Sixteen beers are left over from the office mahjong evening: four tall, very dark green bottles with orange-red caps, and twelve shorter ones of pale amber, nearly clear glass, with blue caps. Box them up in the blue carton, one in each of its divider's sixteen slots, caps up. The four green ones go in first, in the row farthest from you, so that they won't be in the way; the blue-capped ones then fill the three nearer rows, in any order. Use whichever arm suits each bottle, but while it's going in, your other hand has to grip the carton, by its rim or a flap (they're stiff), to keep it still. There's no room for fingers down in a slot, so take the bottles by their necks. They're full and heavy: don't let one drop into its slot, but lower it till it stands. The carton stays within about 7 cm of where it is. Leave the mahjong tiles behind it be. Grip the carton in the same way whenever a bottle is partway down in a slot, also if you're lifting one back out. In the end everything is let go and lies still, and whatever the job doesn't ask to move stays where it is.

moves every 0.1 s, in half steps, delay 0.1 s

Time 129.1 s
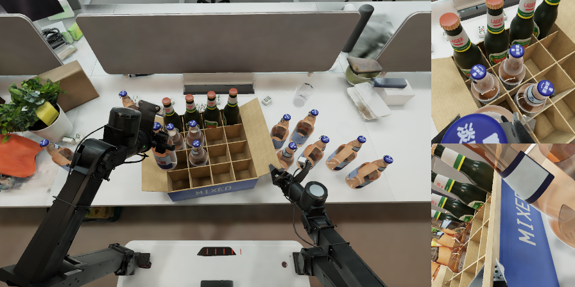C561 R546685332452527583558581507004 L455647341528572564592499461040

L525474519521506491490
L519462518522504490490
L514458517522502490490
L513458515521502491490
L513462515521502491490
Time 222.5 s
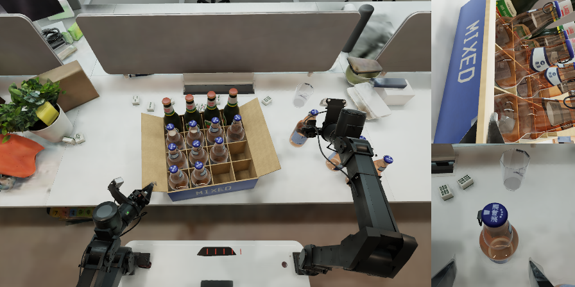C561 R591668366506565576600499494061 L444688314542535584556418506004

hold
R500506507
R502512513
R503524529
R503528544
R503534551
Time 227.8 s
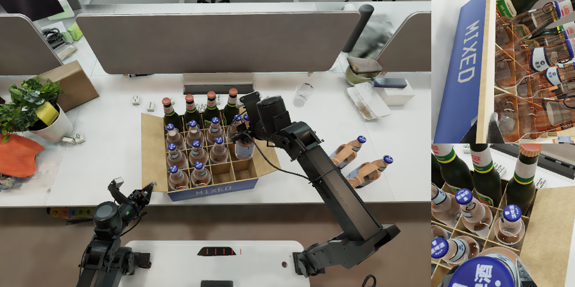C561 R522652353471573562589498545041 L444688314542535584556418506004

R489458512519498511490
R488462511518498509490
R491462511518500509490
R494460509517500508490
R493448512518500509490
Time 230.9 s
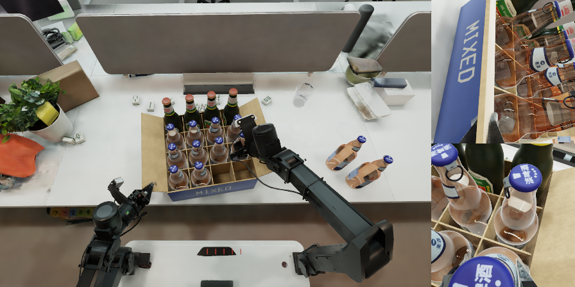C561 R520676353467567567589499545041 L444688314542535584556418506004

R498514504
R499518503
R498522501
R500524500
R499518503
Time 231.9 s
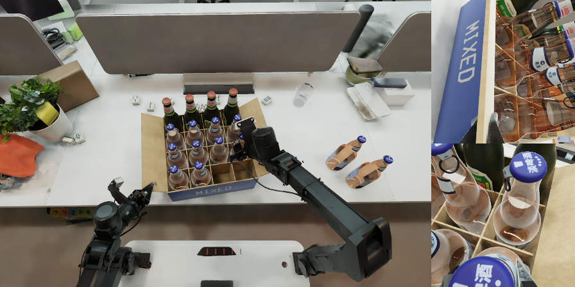C561 R520679353466566568589499545041 L444688314542535584556418506004

R500508500
R500504500
hold
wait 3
R502512499499500498490
R501526497495500496490
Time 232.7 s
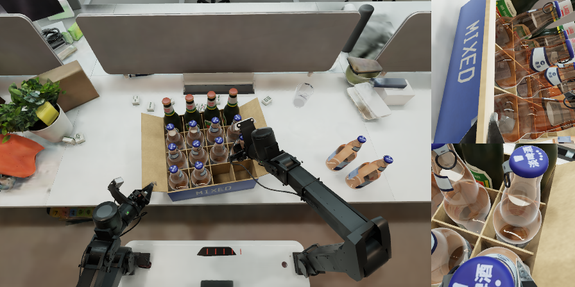C561 R520680353467566567589499545041 L444688314542535584556418506004

R501522497495500496514
R502514496496500498513
R503514493496500498511
R510542479484498491500
R513560472478498488500
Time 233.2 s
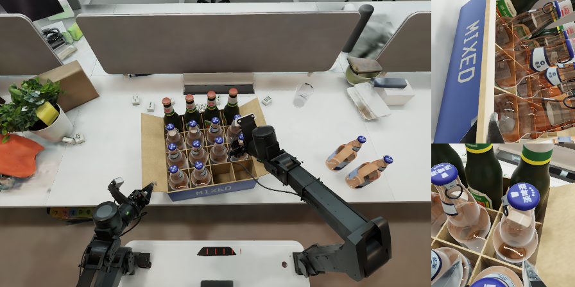C561 R519675357464558573590499545052 L444688314542535584556418506004

R513560472477498487500
R515542468481498489510
R517518467486498493510
R523488463492500496506
R532474457495502496500
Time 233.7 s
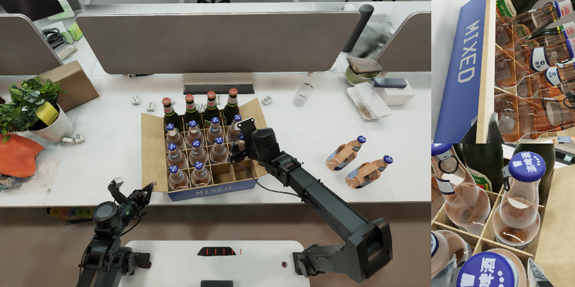C561 R521678353466564569589499545061 L444688314542535584556418506004

R550486457493506497500
R565500461492508496500
R574508467491512494500
R571508469492512496500
R571512469492512496500
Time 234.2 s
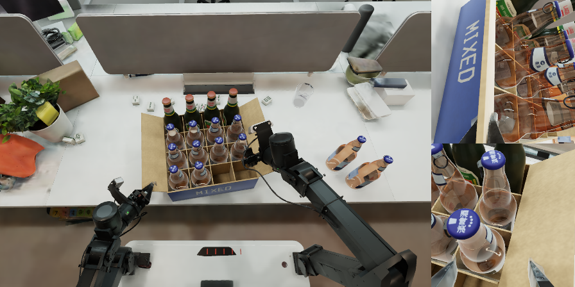C561 R532672346470563572592499539062 L444688314542535584556418506004

R574514470492512496500
R574512470491512497500
R572512471492514498500
R569514470492514498500
R569514470491514497500
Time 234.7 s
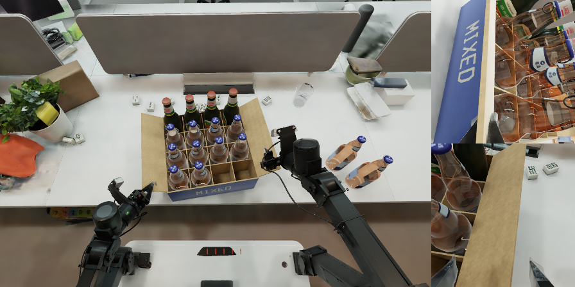C561 R550670342479563575596499527062 L444688314542535584556418506004

R570514472491516497500
R569514470492516498500
R571516469492516498500
R569514470492516498500
R568514472492518498500
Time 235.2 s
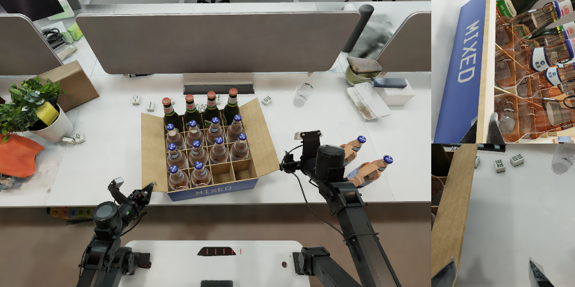C561 R567669338491563577599499513062 L444688314542535584556418506004

R568516472492518498500
R568516472491518501500
R568516472491520501500
R565514471491520501500
R565514471491520501500
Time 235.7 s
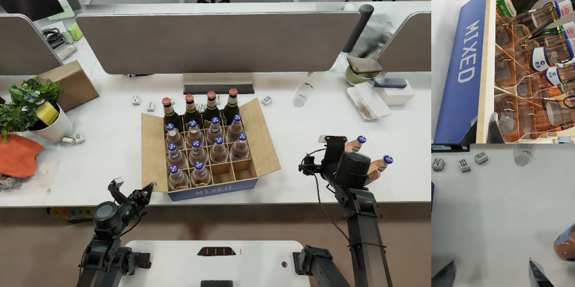C561 R586669333507563577600498493062 L444688314542535584556418506004

R566514473491520501500
R564512474494520502500
R564510474494520502500
R564510474494520502500
R564510477495520503500
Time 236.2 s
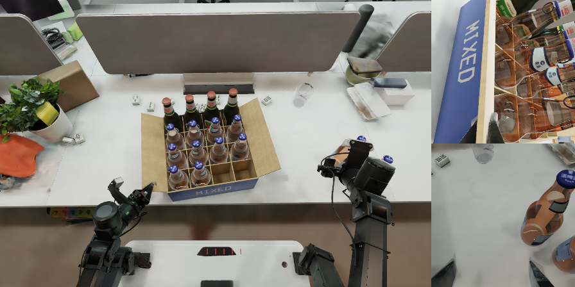C561 R603669328521563574597498474062 L444688314542535584556418506004

R564508477495520503500
R565506478495520503500
R565504478495520503500
R563504479495520503500
R559504480497518502500
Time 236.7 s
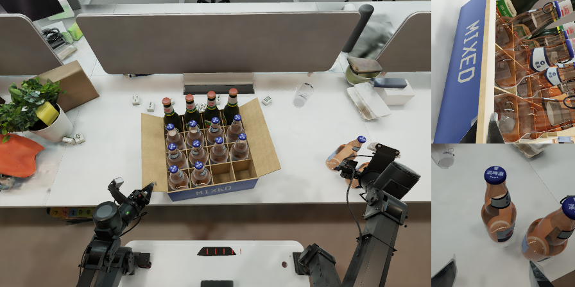C561 R618668324533564569591498458062 L444688314542535584556418506004

R537506487497512502500
R531506489497510502500
R530506487497510502500
R532506486497510502500
R524508489496508505500
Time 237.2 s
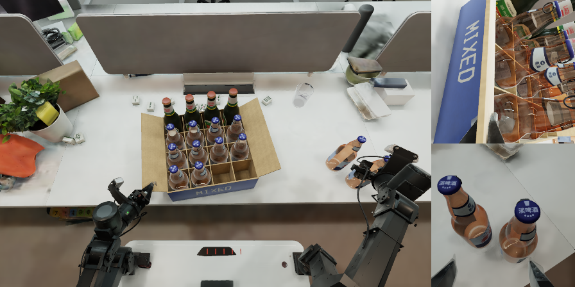C561 R629668322541564565586498449062 L444688314542535584556418506004

R516508492496506505500
R512508492496504505500
R512508492497504502500
R512508492
R512508492498504504500
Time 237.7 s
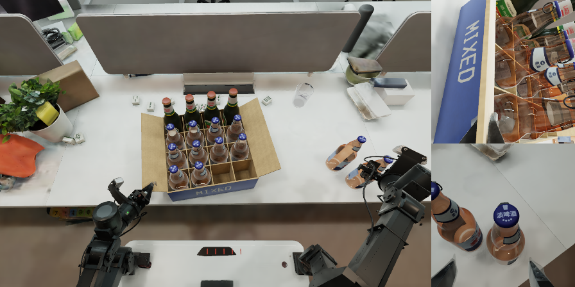C561 R633668320544564563583498445062 L444688314542535584556418506004

R512508492496504505500
R507506496496502505500
R499508496
R497512495
R494512494
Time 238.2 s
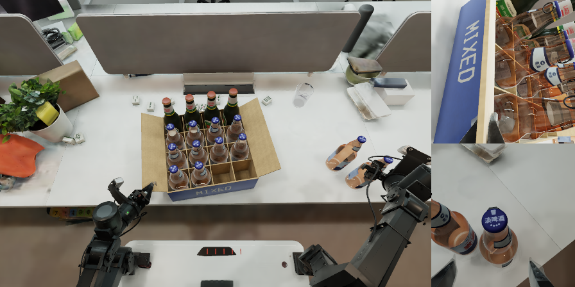C561 R636667320545564562582498443062 L444688314542535584556418506004

R494512494
R494512494
R495510496
R496508498
R497504499
hold
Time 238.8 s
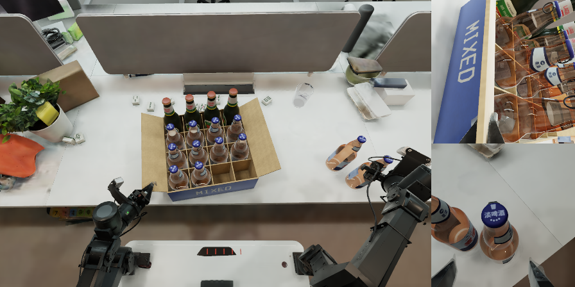C561 R635668319544566561582499443062 L444688314542535584556418506004

hold
R504506507
R508512512
R517522525
R525530537
R530538540
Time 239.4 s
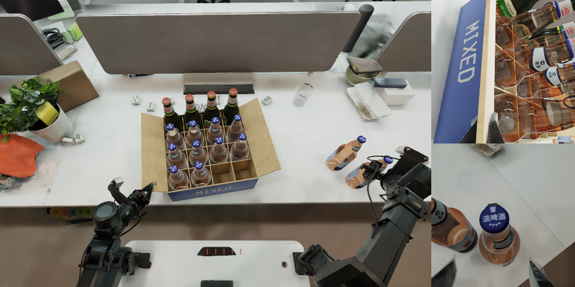C561 R637672322543566561582499443062 L444688314542535584556418506004

R532536541
R531532539502504496500
R530530538502504496500
R523522528502504496495
R517514518503502498495
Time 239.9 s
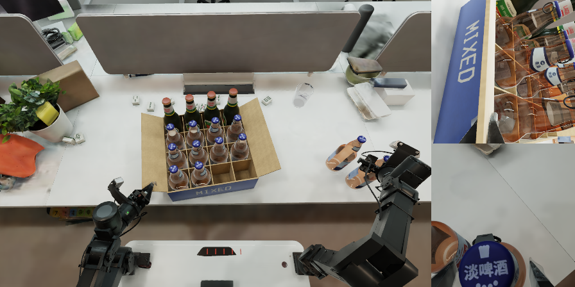C561 R643681331543567561582499443061 L444688314542535584556418506004

R510502508503502498460
R505500504502502499460
R503498501502502499460
R503498501502502499460
R503498501502502499460
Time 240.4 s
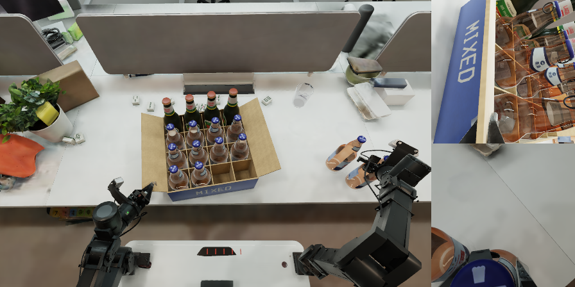C561 R644682333543566561582499443040 L444688314542535584556418506004

R503498501502502499460
R508462504509502492490
R511426509516502484490
R496410505514500488490
R486394504514496488490
R467382505515490487490
R454382507517486486490
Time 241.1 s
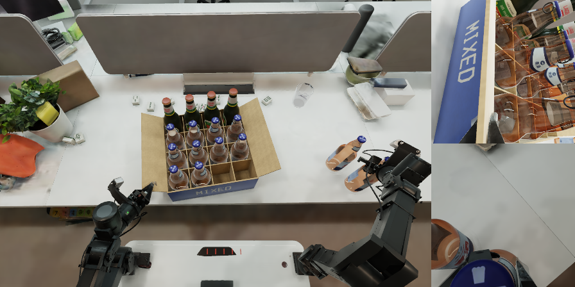C561 R641678329542569559582499442040 L444688314542535584556418506004

R443396505515484487490
R441412501514484488490
R441420501514484488490
R441420501515484490490
R442418503517482489490
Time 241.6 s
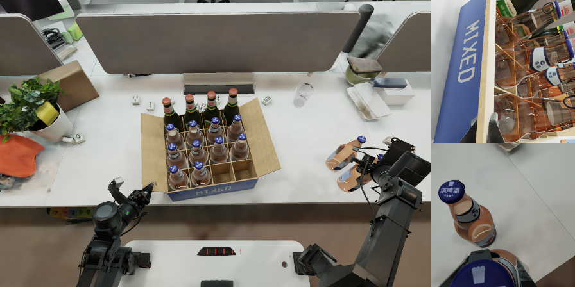C561 R626668326536570562587499450040 L444688314542535584556418506004

R441420501517482489490
R438424501517480489490
R436428502517478489490
R436430502518478491490
R433430501518478491490
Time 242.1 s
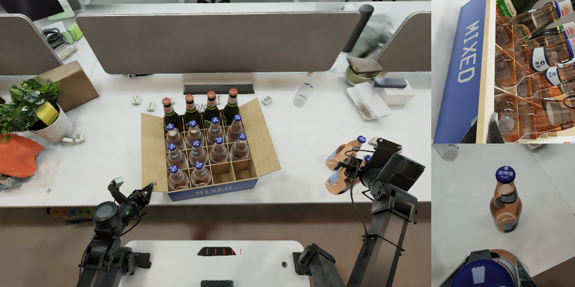C561 R611662322528570565592499461040 L444688314542535584556418506004

R432432502516476492490
R432434500516476492490
R436438497517476493490
R436440497517476493490
R434440499518474495490
